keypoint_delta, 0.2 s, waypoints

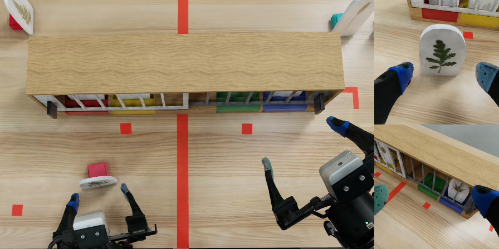R 149 613 106, -46 36 81, 85 -9 52, 94. L -143 772 47, -19 38 90, 98 0 20, 73. Camera 822, 0 98 21, 100 0 0

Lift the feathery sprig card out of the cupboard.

L495508518493503498503503499
